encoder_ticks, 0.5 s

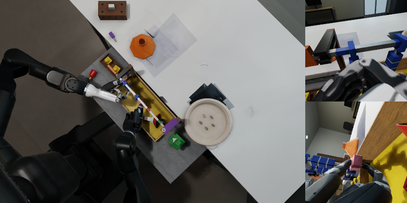R joints -40 -16 55 -6 117 -22 -72, 453 42 37, 78 62 -7, 10 -25 -96, 16, tips -10 88 177, -15 126 187, -23 87 125, -40 84 125, -57 84 116. L joints -43 51 -72 -11 128 7 -2, 452 139 93, 94 0 -34, -4 -99 -10, 21, tips 21 98 169, 22 145 174, 26 104 118, 46 107 114, 62 108 107. Camera 437 -63 1102, 6 8 -100, 80 -61 0
1596,1869,2672,1980,3381,1798,1231,16,-10,88,177,-15,126,187,-23,87,125,-40,84,125,-57,84,116,1563,2632,1230,1922,3504,2126,2020,21,21,98,169,22,145,174,26,104,118,46,107,114,62,108,107

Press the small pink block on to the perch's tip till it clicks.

1595,1867,2675,1978,3384,1794,1231,0,-10,88,177,-15,127,187,-23,87,125,-40,84,125,-57,84,116,1565,2629,1233,1924,3504,2125,2022,0,21,99,169,22,143,173,26,104,118,46,107,114,62,108,107
